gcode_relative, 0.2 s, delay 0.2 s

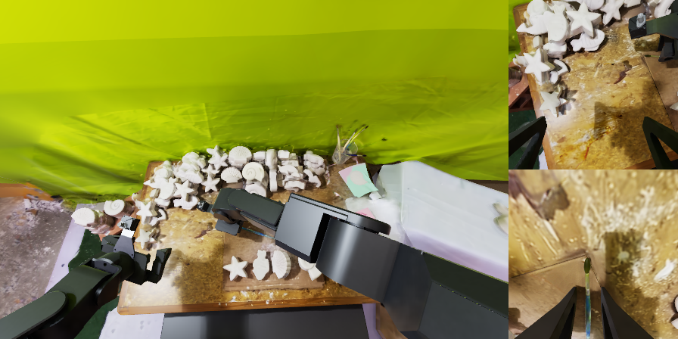R 426 87 18, -3 -7 -100, 95 -31 0, 25. L 332 287 150, 56 -16 -82, -26 -97 1, 99. Base. Camera 218 24 727, 50 1 -87, 0 -100 -1

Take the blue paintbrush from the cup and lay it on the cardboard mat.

T1 G91 G1 X1.9 Y-4.5 Z12.9 A-1.0 B-0.4 C-0.1 S26.2
T2 G91 G1 X0.0 Y0.0 Z0.0 A0.0 B0.0 C0.0 S100.0
